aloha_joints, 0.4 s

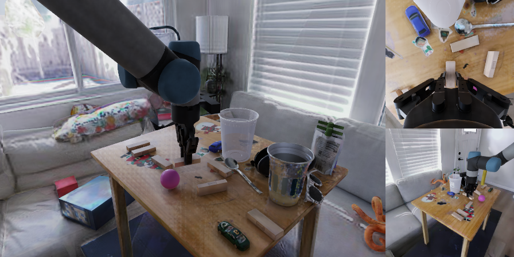R joints -194 -70 113 -133 -90 11, 544 -2 45, -2 0 -100, -42 -91 0, 23. Camera 126 -455 388, 65 66 -39, 71 -71 -2
[-3.394, -1.219, 1.977, -2.314, -1.572, 0.185, 0.27]

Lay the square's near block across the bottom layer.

[-3.395, -1.243, 1.968, -2.296, -1.567, 1.100, 0.01]
